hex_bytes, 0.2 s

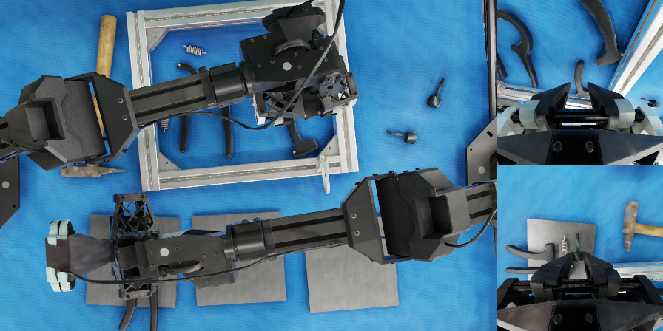R -195 790 -99, -40 92 -3, -7 0 100, 18. L 82 792 103, -8 98 -19, 97 11 20, 33. Camera 836, 1 100 3, 100 -1 0

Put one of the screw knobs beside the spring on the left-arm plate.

7C2800872800800800FFF8008008008008008007D3
